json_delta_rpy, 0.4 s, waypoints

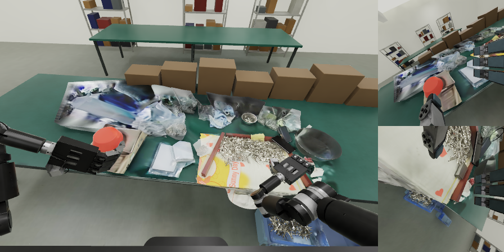R 537 -563 103, 4 -16 -99, 14 98 -16, 114, tips -111 -41 144, -161 -173 131, -137 -196 130, -109 -214 123. L 478 411 383, 89 30 -34, 31 -95 -3, 114, tips -112 41 144, -161 174 130, -136 197 129, -109 215 122. Base. Camera 42 0 951, 72 -1 -70, 0 -100 1

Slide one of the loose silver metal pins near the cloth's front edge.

{"right": {"position": {"x": -0.2, "y": -0.1, "z": -0.1}, "thumb": {"thumb_x": -0.4, "thumb_y": 0.2, "thumb_z": 0.0}, "index": {"index_x": 0.6, "index_y": 0.6, "index_z": 0.3}, "middle": {"middle_x": 0.7, "middle_y": 0.8, "middle_z": 0.4}, "ring": {"ring_x": 0.4, "ring_y": 0.5, "ring_z": 0.2}}, "left": {"position": {"x": 0.1, "y": 0.2, "z": -0.2}, "rotation": {"roll": 0.0, "pitch": 0.1, "yaw": 0.1}, "thumb": {"thumb_x": -0.1, "thumb_y": 0.0, "thumb_z": 0.0}, "index": {"index_x": 0.6, "index_y": -0.6, "index_z": 0.3}, "middle": {"middle_x": 0.7, "middle_y": -0.8, "middle_z": 0.4}}, "base": {"forward": 18.5, "left": 8.7, "turn_left": 0.3}}
